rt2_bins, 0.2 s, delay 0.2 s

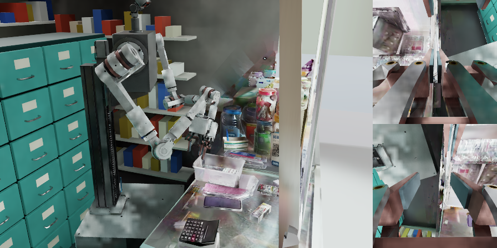R 357 -188 134, -13 5 -99, 94 -31 -14, 49. L 393 -148 87, -22 -64 -74, -95 32 0, 4. Base. Camera 385 -1649 811, -4 94 -34, 100 5 0

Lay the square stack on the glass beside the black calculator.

0 133 120 127 124 116 125 136 128 128 128 128 128 128 255 128 128 128
